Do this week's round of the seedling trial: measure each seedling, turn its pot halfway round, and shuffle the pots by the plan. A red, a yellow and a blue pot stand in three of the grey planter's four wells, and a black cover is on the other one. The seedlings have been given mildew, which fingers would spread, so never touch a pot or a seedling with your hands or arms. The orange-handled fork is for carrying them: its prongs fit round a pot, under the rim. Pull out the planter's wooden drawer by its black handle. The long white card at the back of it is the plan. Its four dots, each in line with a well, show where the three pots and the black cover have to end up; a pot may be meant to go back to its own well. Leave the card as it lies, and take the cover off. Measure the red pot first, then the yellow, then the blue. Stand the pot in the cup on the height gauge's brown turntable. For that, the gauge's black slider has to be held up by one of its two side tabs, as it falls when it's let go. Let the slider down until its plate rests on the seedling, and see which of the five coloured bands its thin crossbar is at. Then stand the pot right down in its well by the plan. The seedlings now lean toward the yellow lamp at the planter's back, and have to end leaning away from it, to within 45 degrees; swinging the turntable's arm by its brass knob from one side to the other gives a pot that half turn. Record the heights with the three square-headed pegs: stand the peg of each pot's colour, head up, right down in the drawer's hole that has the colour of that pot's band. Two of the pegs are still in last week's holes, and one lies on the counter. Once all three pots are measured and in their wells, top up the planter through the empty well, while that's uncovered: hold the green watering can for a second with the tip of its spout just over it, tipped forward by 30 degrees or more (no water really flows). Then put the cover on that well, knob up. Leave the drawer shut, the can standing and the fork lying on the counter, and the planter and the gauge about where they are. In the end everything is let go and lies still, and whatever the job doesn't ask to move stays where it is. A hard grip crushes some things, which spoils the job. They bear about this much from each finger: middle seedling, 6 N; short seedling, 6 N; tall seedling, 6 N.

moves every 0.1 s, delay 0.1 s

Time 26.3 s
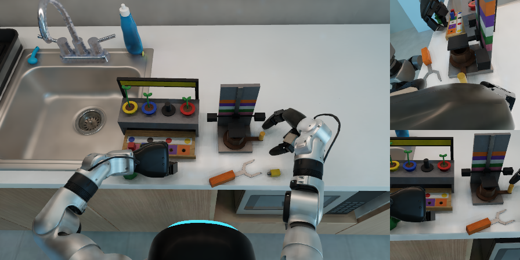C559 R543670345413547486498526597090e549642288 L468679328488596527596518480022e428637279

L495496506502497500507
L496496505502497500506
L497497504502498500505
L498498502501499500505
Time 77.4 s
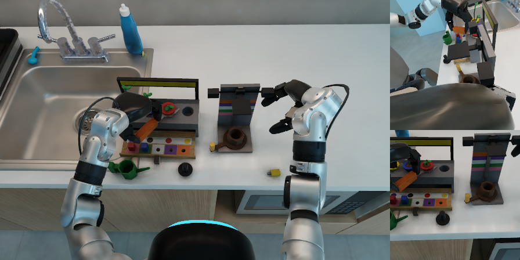C559 R537642345413547486499526597092e548632292 L465657344534591477561497579067e436642285

L496501496
L493501492
L490500488
L490500486
L490500482
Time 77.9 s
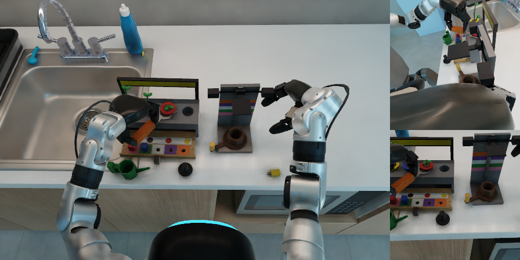C559 R537642345413547486499526597092e548632292 L462658340533592478562497579067e433643282

L491499479498499499490
L492498473498495499490
L493497469499491499490
L485489470499489499490
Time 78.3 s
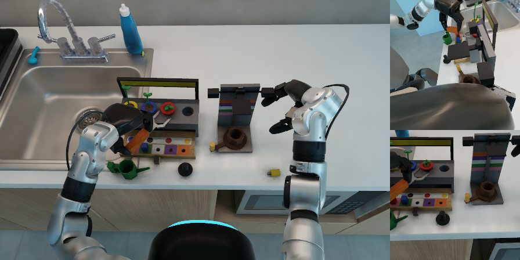C559 R537642345413547486499526597092e548632292 L459658331535591478557498582067e428644275

L477482475500488500490
L474479482501489499490
L472485493502491498490
L469493502501493498490
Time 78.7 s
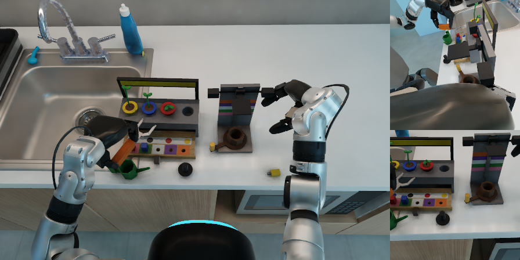C559 R537642345413547486499526597092e548632292 L452653326536591482547499588067e425644269

L469498506501494498490
L474500506500496498490
L481502507
L485504508
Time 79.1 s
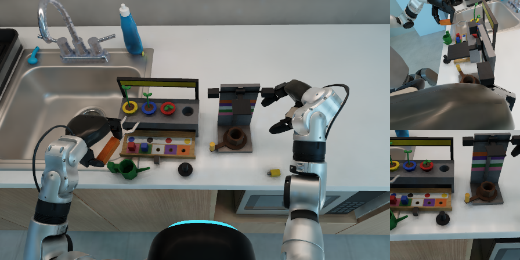C559 R537642345413547486499526597092e548632292 L443654328538591483543499590067e423642268

L489504508
L492504506
L494503505
L494503505
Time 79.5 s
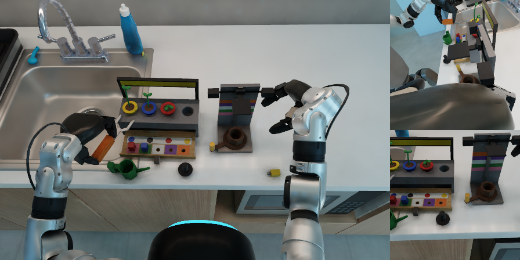C559 R537642345413547486499526597092e548632292 L439656330538591483542499591067e423642268

L494503505
L493503506501499500490
L495501504
L497500502
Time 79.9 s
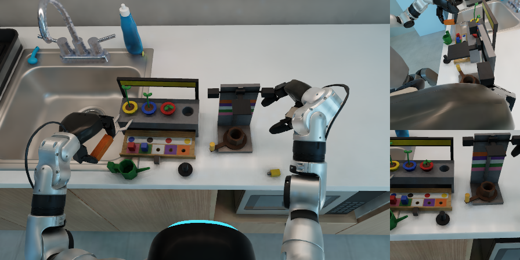C559 R537642345413547486499526597092e548632292 L438657332539591484542498591067e424642269

L498499501
L499498501
L499498501
L499498501
L498498500
L499499500
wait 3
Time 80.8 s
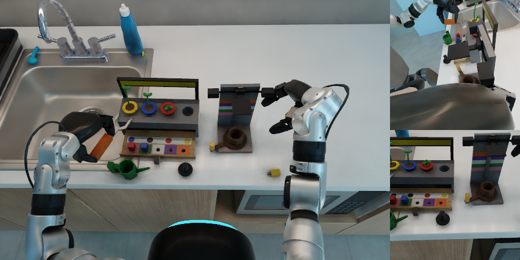C559 R537642345413547486499526597092e548632292 L438657332538591484542498591067e424642270

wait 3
L501501503
L503503506499501500490
L504503510
L505504511
L506503511
L506503511
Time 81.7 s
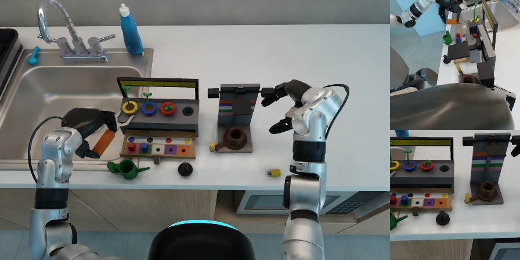C559 R537642345413547486499526597092e548632292 L439657336539591484542498591067e425641273

L506502512
L506502513
L507502514
L508502514
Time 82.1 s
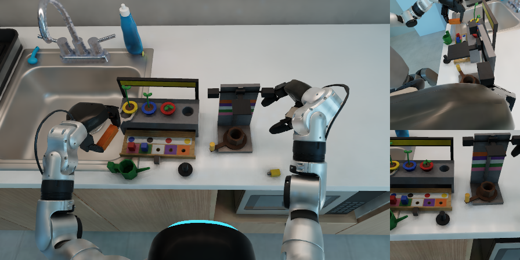C559 R537642345413547486499526597092e548632292 L441657340539591484542498591067e427641277

L505502509
L503502504
L502491501
L502479501
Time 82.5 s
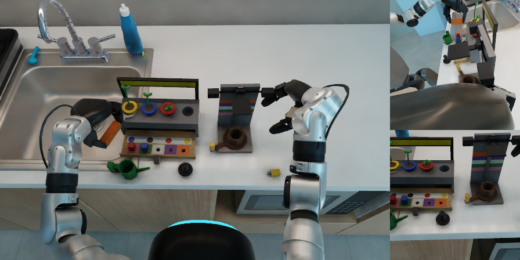C559 R537642345413547486499526597092e548632292 L442656342538591483542499591067e429639280

L502472500
L503470500500501499490
L510474487
L516479475
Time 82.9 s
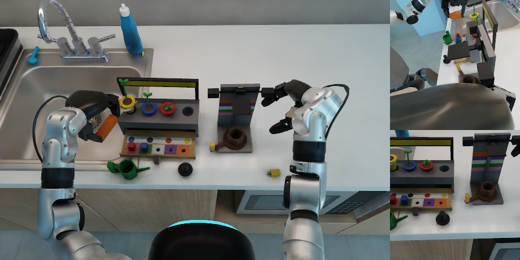C559 R537642345413547486499526597092e548632292 L442648341537591483542500591067e428637280

L517485475
L522486475
L525488473
L524490474
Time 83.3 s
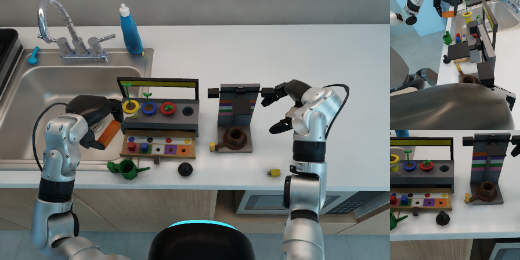C559 R537642345413547486499526597092e548632292 L448644332537591483543500590067e426638276

L529494479501502499490
L534500484501503499490
L534504487
L536508490499503500490
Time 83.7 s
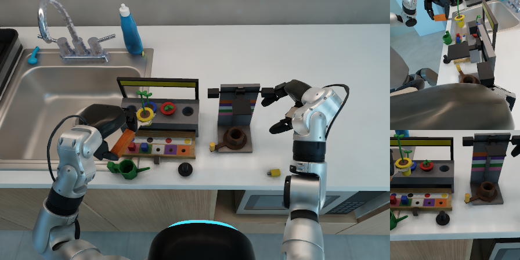C559 R537642345413547486499526597092e548632292 L459643325538591482546498589067e427641276

L537509493500503501490
L536510494500503501490
L535512496500503501490
L537513498500503500490
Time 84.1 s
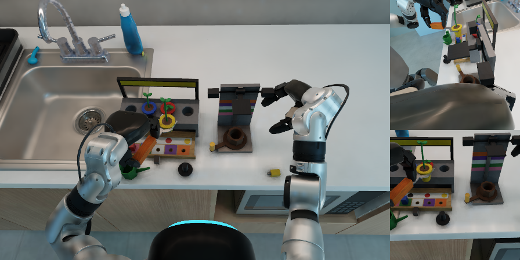C559 R537642345413547486499526597092e548632292 L471646322538591481550498587067e432643280

L535512499500503501490
L536513499500503501490
L537513499500504501490
L535513499500504501490
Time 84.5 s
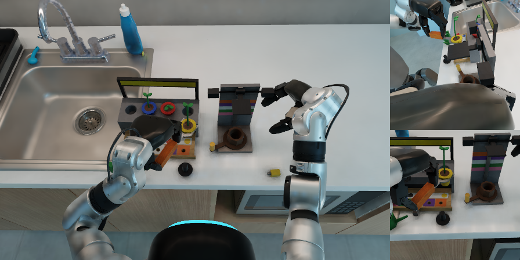C559 R537642345413547486499526597092e548632292 L486650321538590478555498584067e440646286

L535513500500503501490
L537513501501503501490
L535511501501503501490e525500511
L532508506e524497511
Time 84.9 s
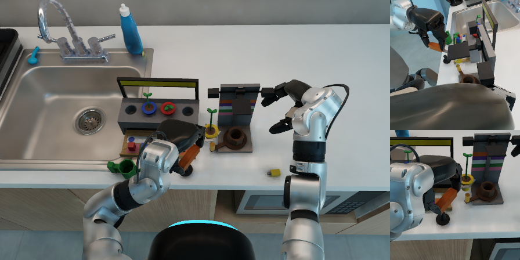C559 R537642345413547486499526597092e548632292 L497653321537590476558498581067e448647289

L528505509
L526504510
L518502508
L515501507
